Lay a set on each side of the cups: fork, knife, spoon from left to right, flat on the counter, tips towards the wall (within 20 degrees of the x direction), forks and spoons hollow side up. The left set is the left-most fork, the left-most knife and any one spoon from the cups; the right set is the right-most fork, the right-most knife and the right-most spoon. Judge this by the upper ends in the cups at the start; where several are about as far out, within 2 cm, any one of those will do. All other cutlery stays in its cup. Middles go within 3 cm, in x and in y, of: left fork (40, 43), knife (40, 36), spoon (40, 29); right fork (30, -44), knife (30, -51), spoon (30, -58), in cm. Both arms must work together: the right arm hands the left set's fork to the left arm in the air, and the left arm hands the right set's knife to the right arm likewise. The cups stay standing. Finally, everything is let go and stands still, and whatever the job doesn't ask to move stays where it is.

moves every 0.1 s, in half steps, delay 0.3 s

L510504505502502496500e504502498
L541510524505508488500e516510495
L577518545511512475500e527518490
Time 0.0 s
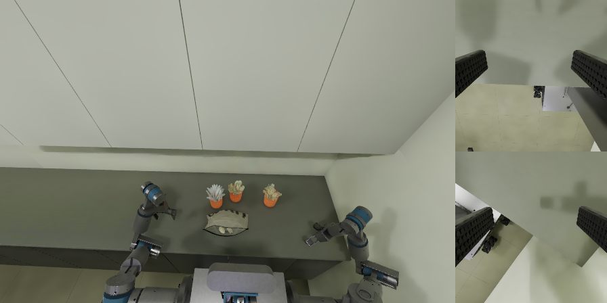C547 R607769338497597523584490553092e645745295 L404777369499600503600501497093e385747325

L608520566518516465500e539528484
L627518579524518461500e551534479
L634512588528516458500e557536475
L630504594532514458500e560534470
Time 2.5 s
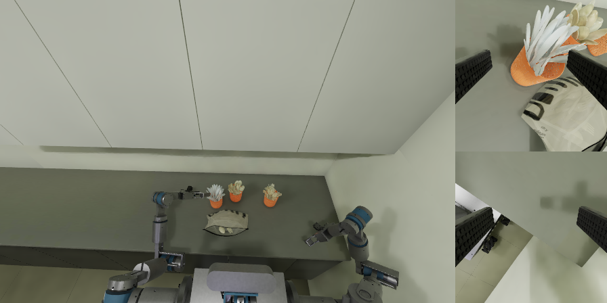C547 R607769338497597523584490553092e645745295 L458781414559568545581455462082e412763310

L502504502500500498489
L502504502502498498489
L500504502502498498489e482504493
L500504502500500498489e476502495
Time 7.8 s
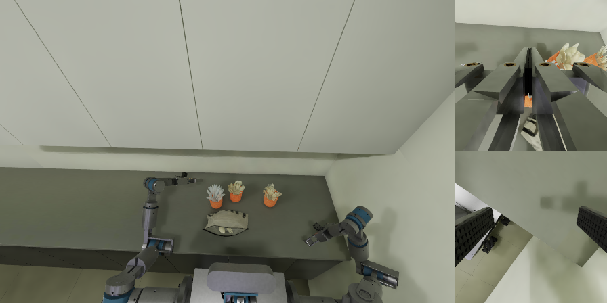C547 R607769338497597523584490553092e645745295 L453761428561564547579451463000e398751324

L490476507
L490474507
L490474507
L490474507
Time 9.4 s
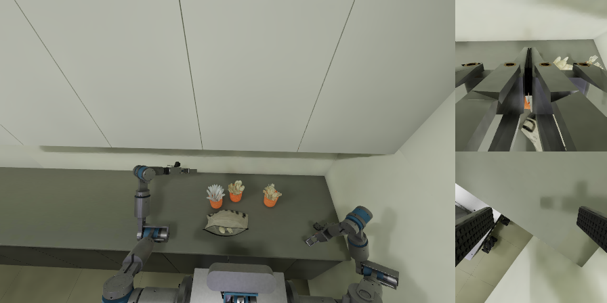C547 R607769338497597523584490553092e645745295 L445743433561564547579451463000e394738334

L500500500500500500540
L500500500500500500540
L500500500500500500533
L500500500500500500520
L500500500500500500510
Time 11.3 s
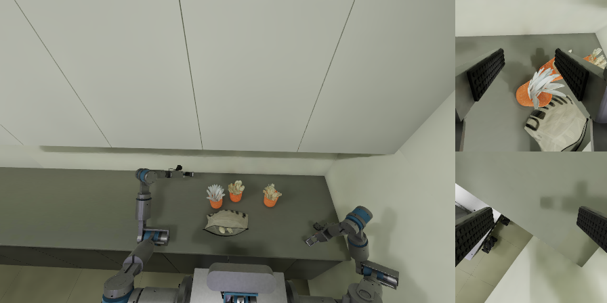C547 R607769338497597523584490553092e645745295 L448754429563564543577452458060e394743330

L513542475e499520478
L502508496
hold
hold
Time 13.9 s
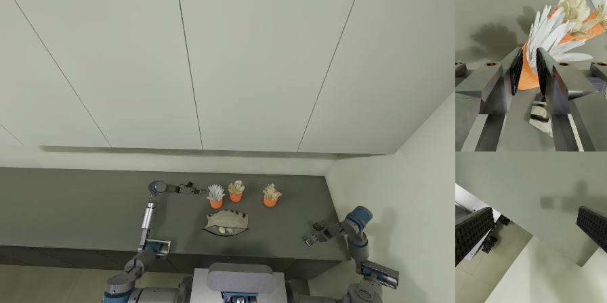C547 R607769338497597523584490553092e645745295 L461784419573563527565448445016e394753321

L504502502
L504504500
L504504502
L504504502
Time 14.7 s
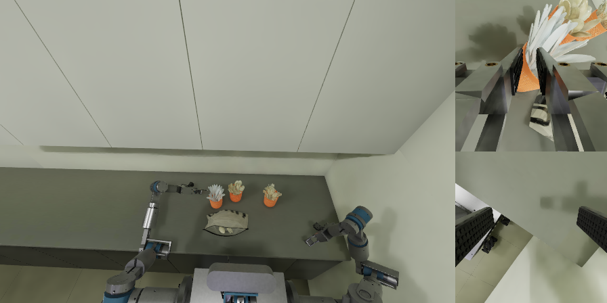C547 R607769338497597523584490553092e645745295 L462786419573563527565448445016e394753321

L504504502
hold
hold
hold
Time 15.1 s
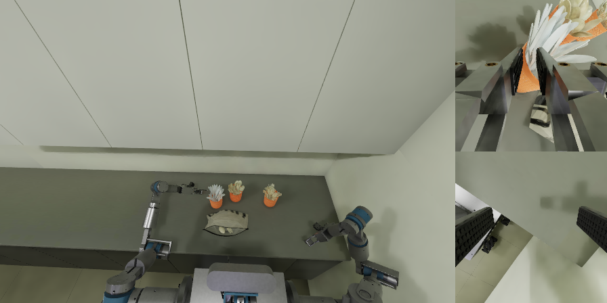C547 R607769338497597523584490553092e645745295 L463786420573563527565448445016e395753321

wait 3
L500498500500500500493
L500500500500500500493
L500500500500500500490
L500500500500500500492
hold
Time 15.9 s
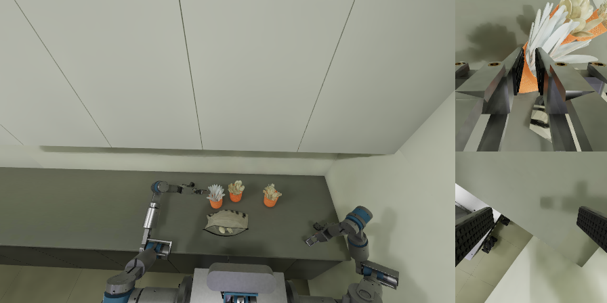C547 R607769338497597523584490553092e645745295 L463786420573563527565448445011e395753321

hold
hold
hold
L496488502
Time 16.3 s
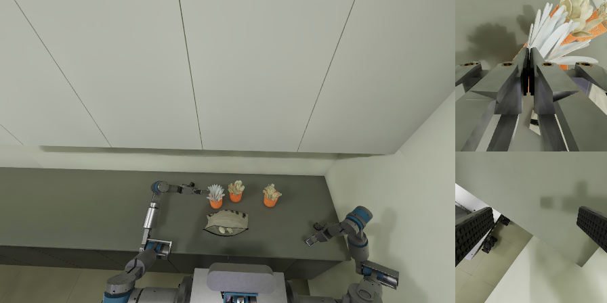C547 R607769338497597523584490553092e645745295 L463786420573563527565448445001e395753321

L492478506504500500500
L490474509
L488474507504498500500
L492482506
L494484504
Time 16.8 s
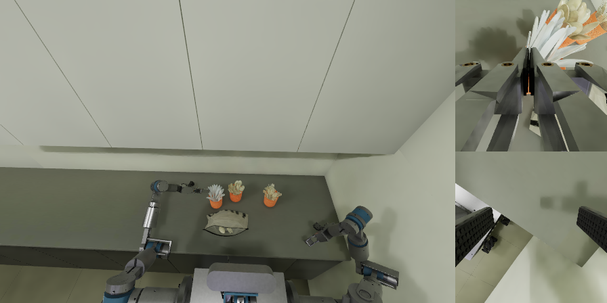C547 R607769338497597523584490553092e645745295 L463784421573562528565449444001e395752322

L492478506502500500500
L489474509
L489474509504500500500
L492480506
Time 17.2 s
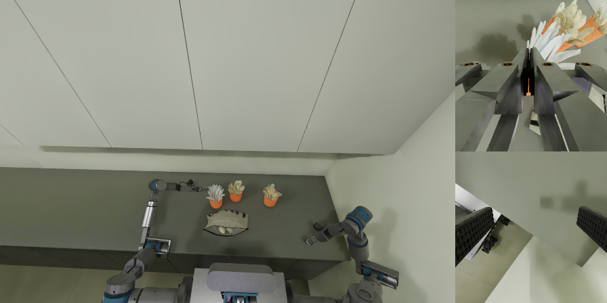C547 R607769338497597523584490553092e645745295 L461780422573562530565450443001e394751323

L494482504
L492476504502500500500
L490474505504500500500
L488474505
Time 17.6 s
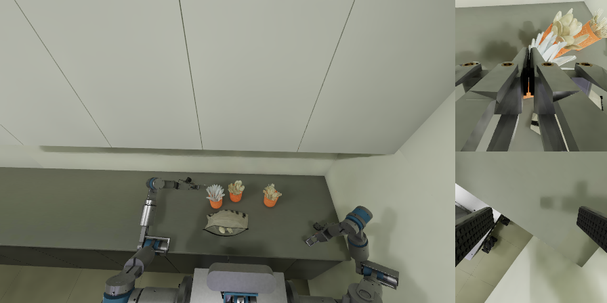C547 R607769338497597523584490553092e645745295 L459775423573561531565451442001e393750324

L492482504504500500500
L492480504
L492476502502500500500
L490474505504500500500
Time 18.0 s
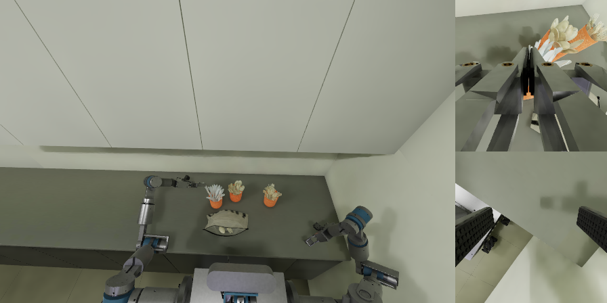C547 R607769338497597523584490553092e645745295 L457770424573560532565452441001e391748325

L490474505
L492482504
L492480502502500500500
L492474500
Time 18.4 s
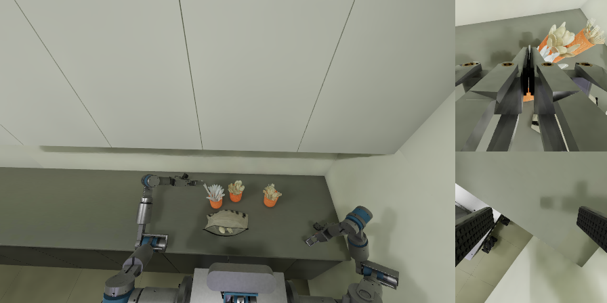C547 R607769338497597523584490553092e645745295 L455765425573560533565454440001e390747326

L490472501504500500500
L490474501
L490474499
L490474499502500500500
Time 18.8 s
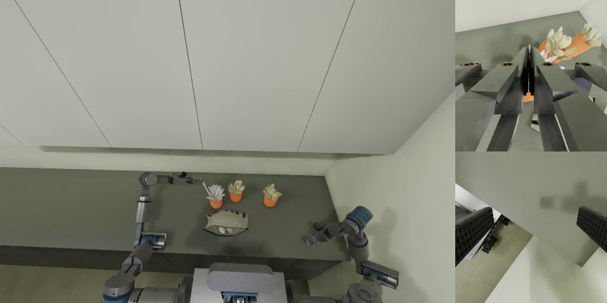C547 R607769338497597523584490553092e645745295 L454760425573559534565455439001e389745327

L490472501
L490472501502500500500
L494482500
L494482500
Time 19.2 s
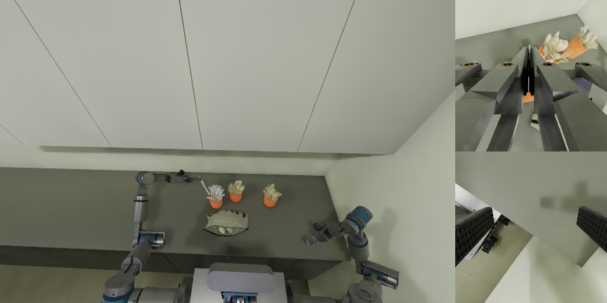C547 R607769338497597523584490553092e645745295 L452755425573558535565456438001e388744328

L492476500502500500500
L490472501
L490474499504500500500
L490472501
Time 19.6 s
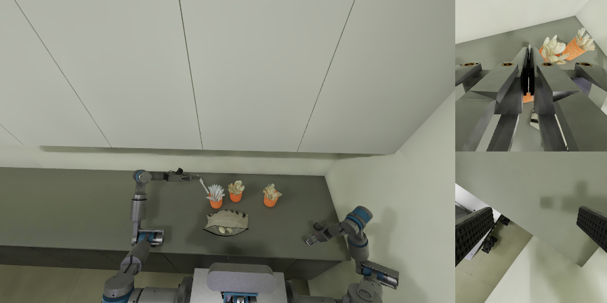C547 R607769338497597523584490553092e645745295 L450750425573558536565456438001e387742330

L490474501
L490472501502500500500
L490472501
L492482500
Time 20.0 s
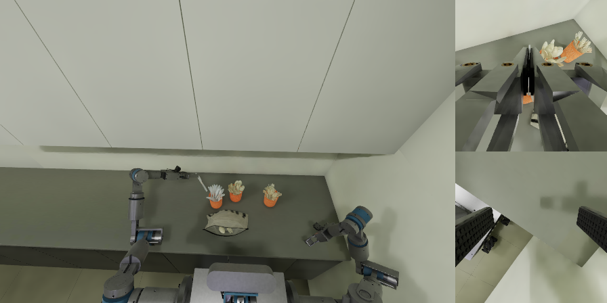C547 R607769338497597523584490553092e645745295 L448745425573557537565458437001e386740331

L498492500
hold
hold
hold
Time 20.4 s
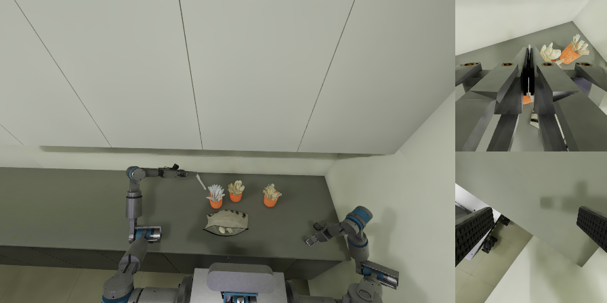C547 R607769338497597523584490553092e645745295 L446740425573557538565458437001e385737332

L500484500e498494504
L500456500e495476514
L500450500e495470516
L500474500e496484508
L500494500
hold
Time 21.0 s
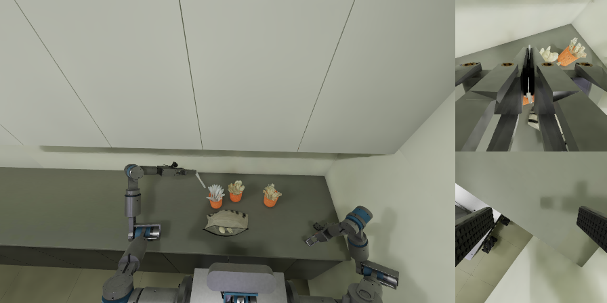C547 R607769338497597523584490553092e645745295 L446734426573556538565458437001e384735333

hold
hold
L498518502494498502500e502496504
L486564507479492511500e511488511
L466620508459484524500e519476521
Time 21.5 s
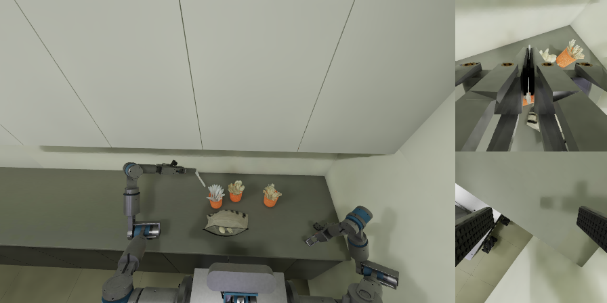C547 R607769338497597523584490553092e645745295 L446732426573556538565458437001e384733335

L446654497444476537500e528466526
L420668477437470550500e534458532
L395652456439468558500e536458530
L380620441445466559500e534458526
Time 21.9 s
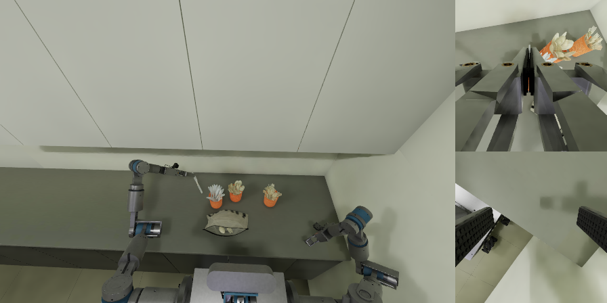C547 R607769338497597523584490553092e645745295 L441751426562573529576454454001e386730337

L378580437455468557500e529462522
L397544446469476548500e525470517
L438516468484486529500e515482509
L475504487493494512500e506490506
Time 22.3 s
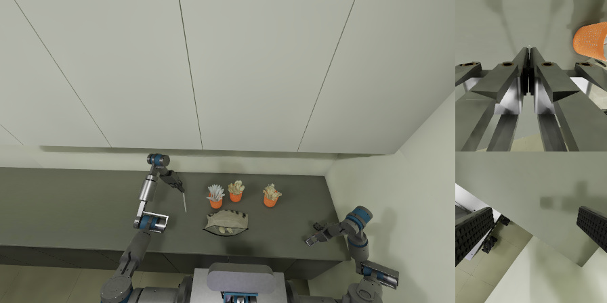C547 R607769338497597523584490553092e645745295 L418781416521598502597479492001e393721343

L496500498
hold
hold
hold
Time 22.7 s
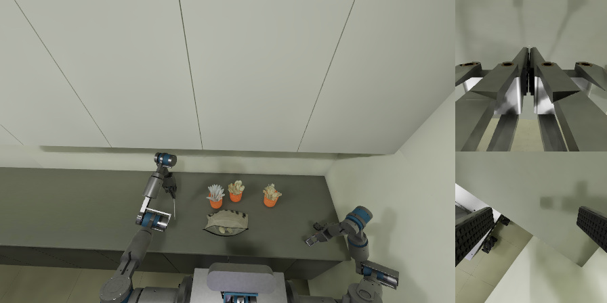C547 R607769338497597523584490553092e645745295 L407785410503600491600497502001e396718345

L498512502500500500506
L500524504
L500528504
L500528504
L498528504
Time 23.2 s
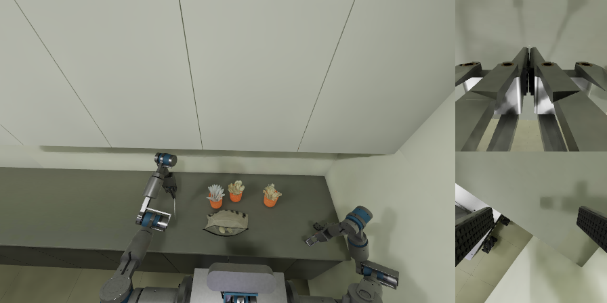C547 R607769338497597523584490553092e645745295 L407786410503600491600497503001e396718345

L498528504
L500516502
L499514510504502496500
L497518516508502494500
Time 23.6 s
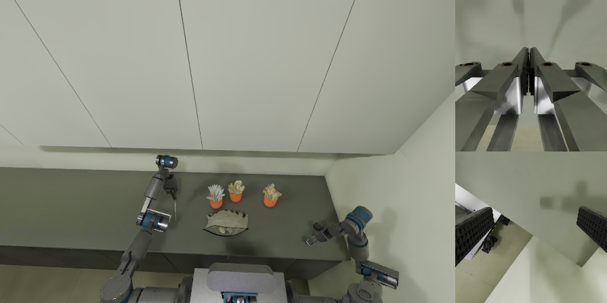C547 R607769338497597523584490553092e645745295 L406792411503600491600497503001e396719345

L493520518508498492500
L495516514506498494500
L495516514506500494500
L497520516508500492500
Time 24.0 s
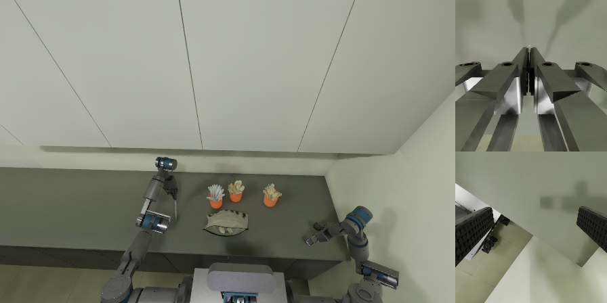C547 R607769338497597523584490553092e645745295 L406796413506600494600494502001e395721344

L495520518508498492500
L497516514506500494500
L497518514508498492500
L497522514509498487500
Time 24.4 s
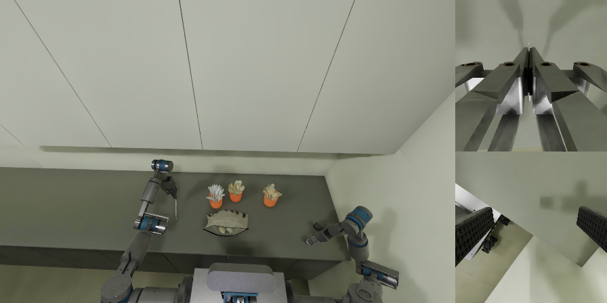C547 R607769338497597523584490553092e645745295 L405799417511599499599489502000e392724342

L497522512507498488500
L499522512507498490500
L499524514509498487500
L497524512509498487500
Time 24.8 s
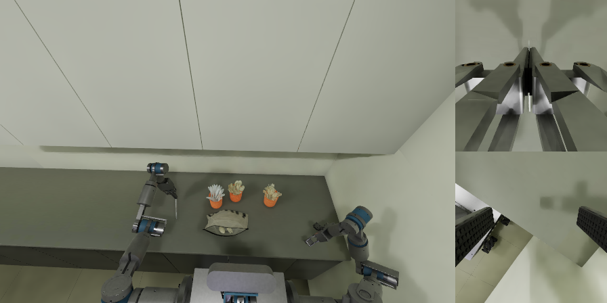C547 R607769338497597523584490553092e645745295 L405803420519598505598481502000e389728339

L501524510509496487500
L505526510509496485500
L504524506507498488500
L504522506507498486500
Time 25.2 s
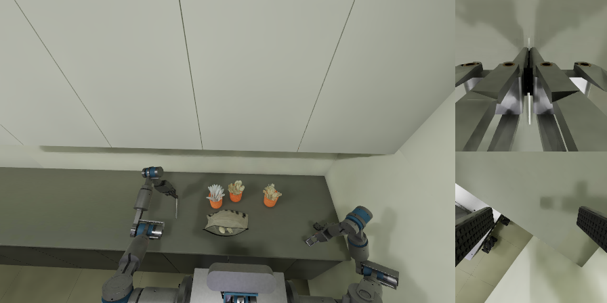C547 R607769338497597523584490553092e645745295 L404808423527595512596472502000e387732336

L504526508509496483500
L504524508507496488500
L506512502504498494514
L506500500500500498509
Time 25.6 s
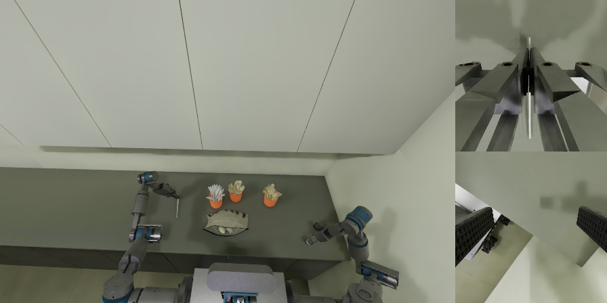C547 R607769338497597523584490553092e645745295 L406813425537591519593462501001e385737332

L504500500500500500505
hold
L496498500500500500504
L492496498
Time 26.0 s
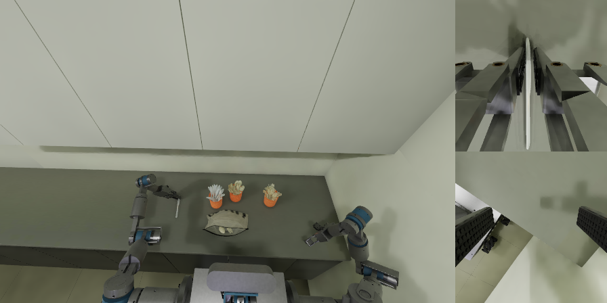C547 R607769338497597523584490553092e645745295 L406815426540589521591458501010e384739330

L490494499
L492494498
L492484500500500500510
L490476501500500500510
